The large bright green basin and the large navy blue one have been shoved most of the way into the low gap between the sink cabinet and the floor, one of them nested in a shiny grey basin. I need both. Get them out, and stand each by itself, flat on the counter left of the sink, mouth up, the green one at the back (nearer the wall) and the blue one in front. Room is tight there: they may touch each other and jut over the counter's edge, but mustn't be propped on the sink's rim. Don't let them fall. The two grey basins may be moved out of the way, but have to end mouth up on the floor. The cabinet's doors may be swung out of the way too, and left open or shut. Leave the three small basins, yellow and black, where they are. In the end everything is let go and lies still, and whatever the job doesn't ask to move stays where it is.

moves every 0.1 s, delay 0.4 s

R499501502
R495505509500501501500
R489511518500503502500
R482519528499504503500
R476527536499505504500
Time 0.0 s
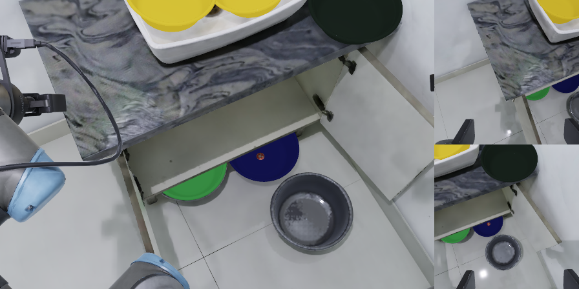C565 R602682363497588547600499508088 L421681352498587549600499506087

R471534543499507505500
R465542547499508506500
R461550548498509506500
R458559548498510507500
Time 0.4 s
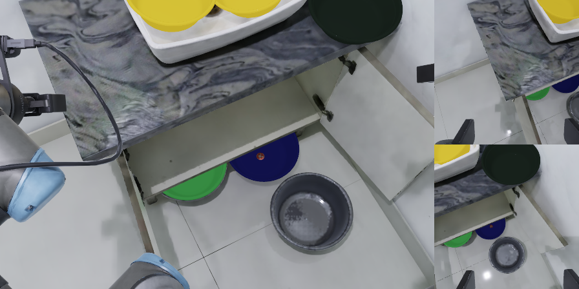C565 R598686370497588547600501505088 L421681352498587549600499506087

R454566546497511508500
R453573542497511508500
R451580536497512508500
R452585529497512508500
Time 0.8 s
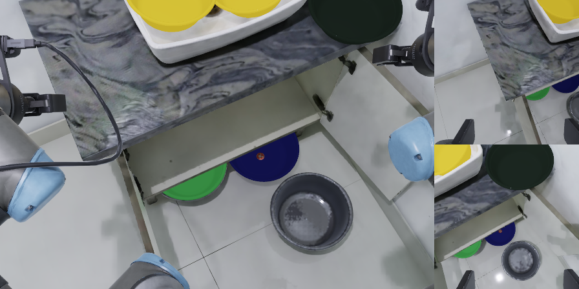C565 R585702386495589546599508494088 L421681352498587549600499506087

R453589521497513508500
R455591513497513509500
R458592504497513509500
R463591496496513508500
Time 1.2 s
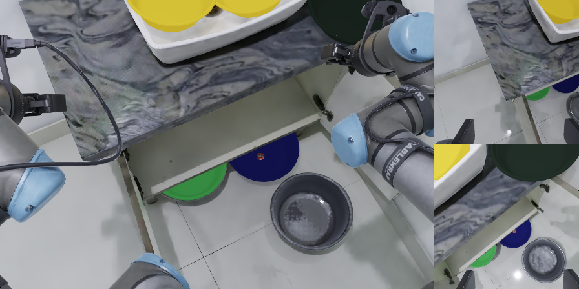C565 R567729400493590544596518479088 L421681352498587549600499506087

R468589488496513508500
R474585482496513508500
R479580477496513507500
R484574473496512507500
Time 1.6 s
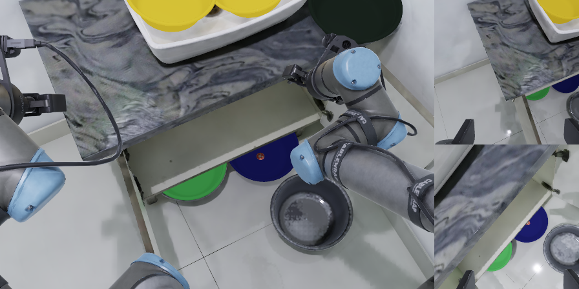C565 R551761404490590541589527463088 L421681352498587549600499506087

R488567470496512506500
R493559469496511506500
R496552469496510505500
R499545470497509505500
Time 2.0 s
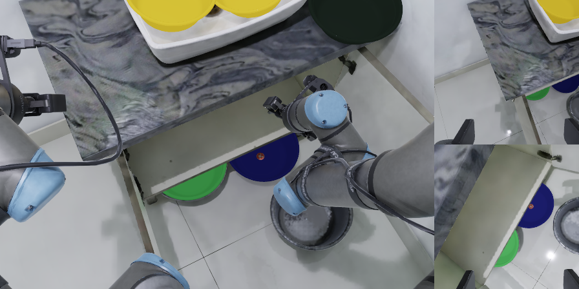C565 R542792398488591539579533448088 L421681352498587549600499506087

R501537472497508504500
R502530476498507503500
R502523481498505503500
R502517486499504502500
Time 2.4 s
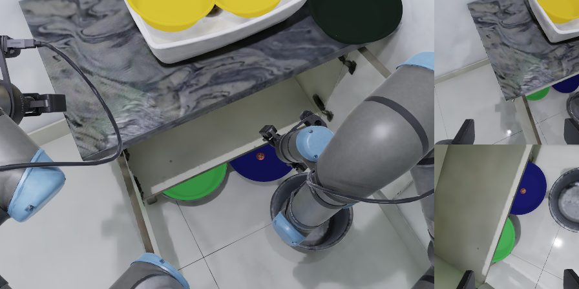C565 R540813387486592536568535436088 L421681352498587549600499506087

R501510491
R501504495
hold
hold
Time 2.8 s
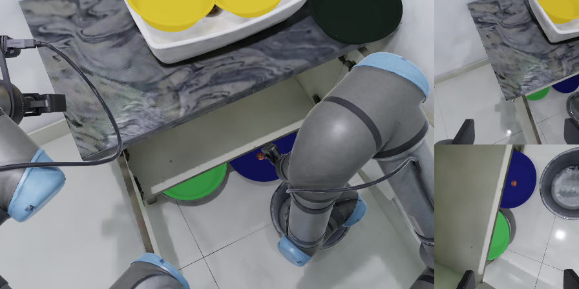C565 R541824378485593534561536429088 L421681352498587549600499506087

hold
hold
R497503502
R491510507
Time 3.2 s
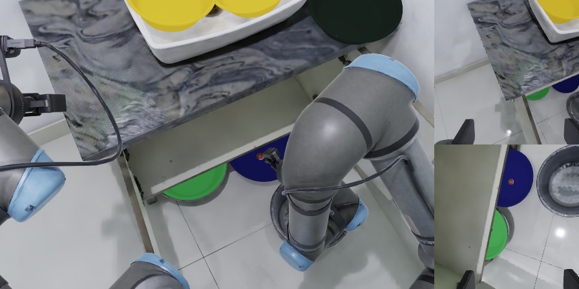C565 R541825377485593534560536429088 L421681352498587549600499506087

R481521515500501501500
R472533522500502501500
R464545527500503502500
R458555530500503501500
R454565530500504502500
R451574530500504502500
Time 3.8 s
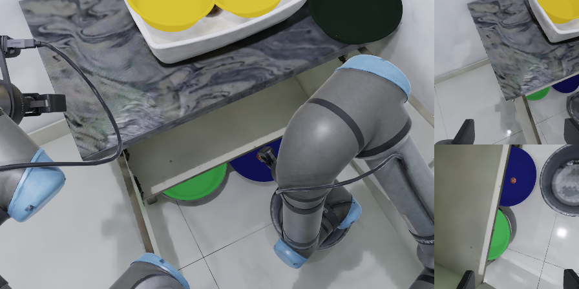C565 R536829380485593535559537428088 L421681352498587549600499506087

R452582526500505502500
R453587523500504502500
R457591518501505502500
R462592513501504503500
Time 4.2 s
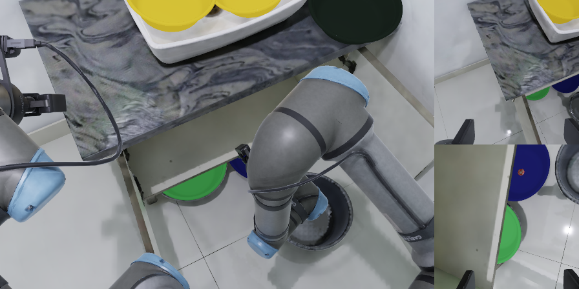C565 R521849390484592536555538426088 L421681352498587549600499506087

R468592507500505503500
R474588501500504503500
R480584497500504502500
R486577493500504502500
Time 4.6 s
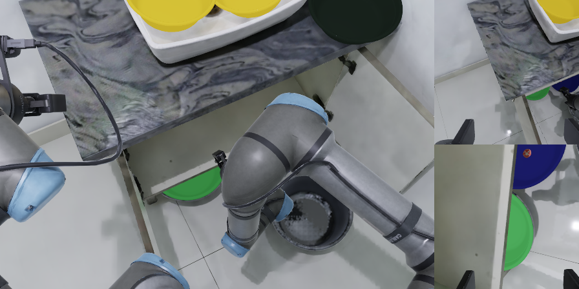C565 R503881398483591537550541423088 L421681352498587549600499506087

R491569492500504502500
R495558490500503502500
R498546491
R500534492500501501500
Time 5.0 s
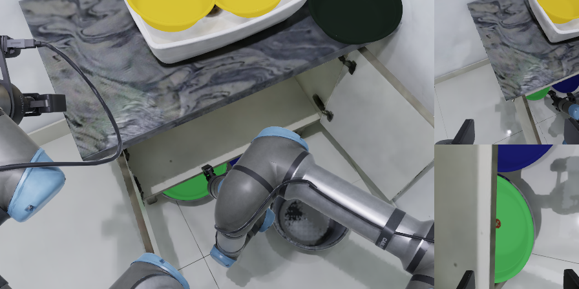C565 R494912399482590539544543421088 L421681352498587549600499506087

R500521495
R501510497
R500503499
R501501499
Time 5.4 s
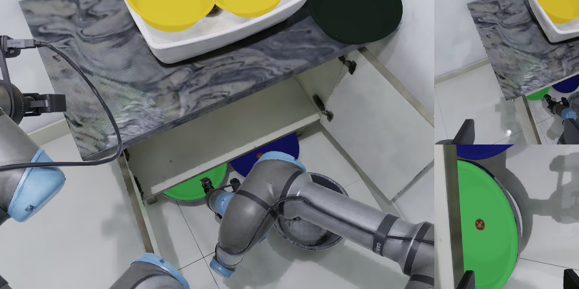C565 R492933395481590539540544420088 L421681352498587549600499506087

hold
hold
hold
hold
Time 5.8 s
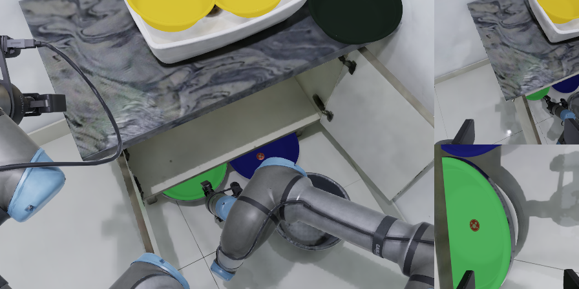C565 R492935395481590539540544419088 L421681352498587549600499506087

R500506502500501500462
R499512505499501500462
R497515508499501500464
R497515508499500499482
R498514508
R499512507499500499500
R499512507
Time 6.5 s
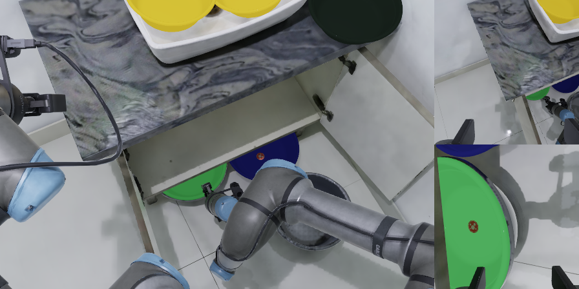C565 R492938396481590539539543419061 L421681352498587549600499506087

R498514506
R497515507
R497515507499500500500
R497514508
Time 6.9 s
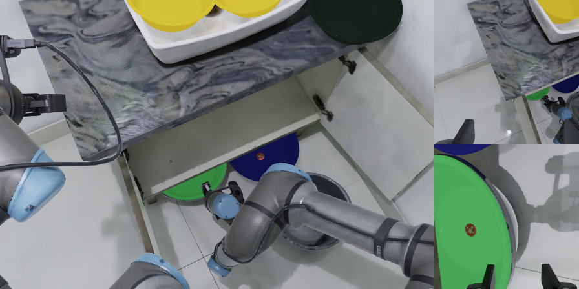C565 R491943398482591538539542418050 L421681352498587549600499506087

R498515508
R499512506499500500500
R498512505
R498513505
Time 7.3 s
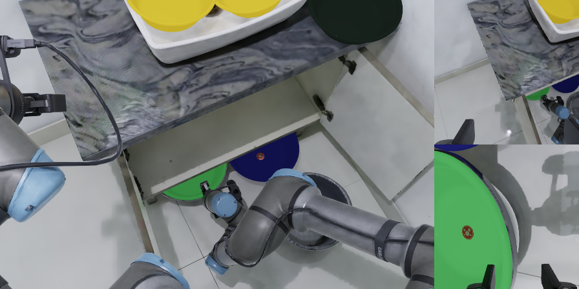C565 R489948401482591538539542418050 L421681352498587549600499506087

R497515506
R498515506
R498513506
R501508498499499499500
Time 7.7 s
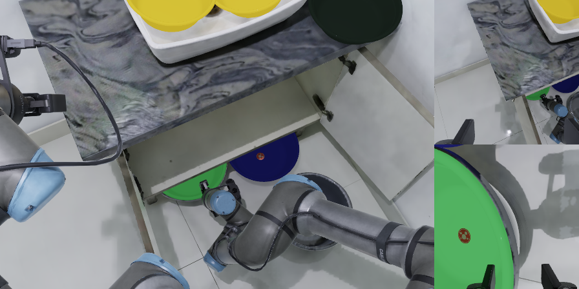C565 R488953403482591537539541417050 L421681352498587549600499506087

R505503491
R507501484498500499500
R504498487
R504498486498500500500
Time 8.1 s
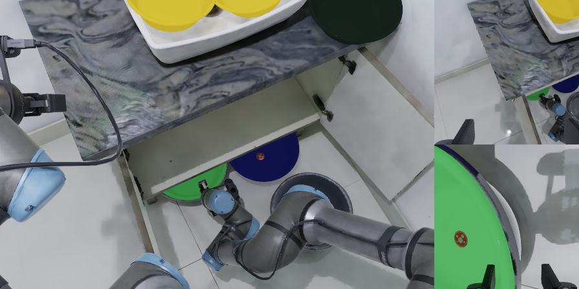C565 R488958405482591537539541417050 L421681352498587549600499506087

R504498487498500499500
R504498486
R501498491
R502497491498500500500
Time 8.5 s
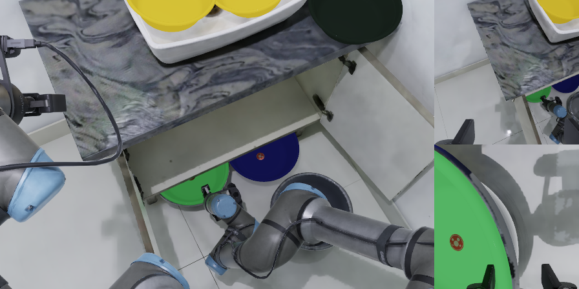C565 R491959400484592535540538417050 L421681352498587549600499506087

R502497490497500499500
R505497486495500499500
R504497487496500499500
R504497487496500499500
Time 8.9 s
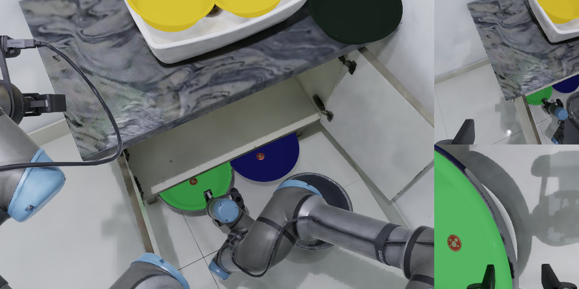C565 R493959395485593533540536416050 L421681352498587549600499506087

R504497487496500498500
R504497486496499498500
R503497488497499499500
R503497488497500499500
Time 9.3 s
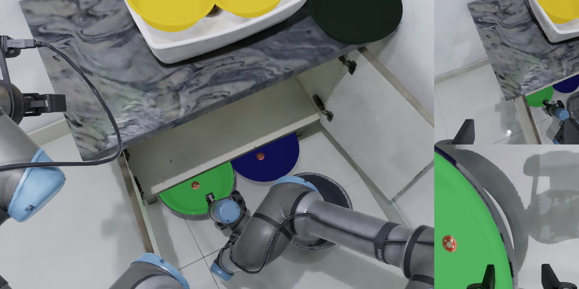C565 R496958390487595528541531414050 L421681352498587549600499506087

R503497488496500499500
R504497486495500498500
R504498486496500499500
R505498486496500498500
